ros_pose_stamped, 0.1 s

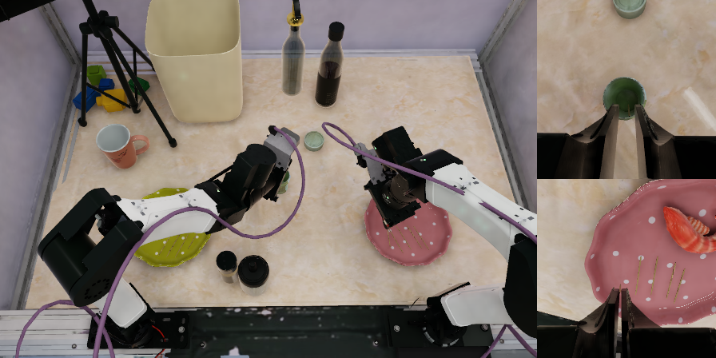R 212 -215 75, 20 10 -97, 43 -90 -1, 1. L 319 17 102, 73 -46 -51, -56 -82 -6, 13. Camera -159 30 953, 48 1 -88, -1 -100 -1
right_pose: {position: {x: 0.2121, y: -0.2145, z: 0.0750}, orientation: {x: -0.969, y: -0.218, z: -0.109, w: 0.029}}
right_gripper: {position: 0.0007}
left_pose: {position: {x: 0.3188, y: 0.0174, z: 0.1018}, orientation: {x: 0.824, y: -0.271, z: 0.482, w: 0.122}}
left_gripper: {position: 0.0131}

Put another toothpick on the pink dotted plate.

right_pose: {position: {x: 0.2194, y: -0.2108, z: 0.0560}, orientation: {x: -0.976, y: -0.218, z: 0.003, w: 0.003}}
right_gripper: {position: 0.0000}
left_pose: {position: {x: 0.3149, y: 0.0183, z: 0.0874}, orientation: {x: 0.832, y: -0.275, z: 0.468, w: 0.115}}
left_gripper: {position: 0.0130}
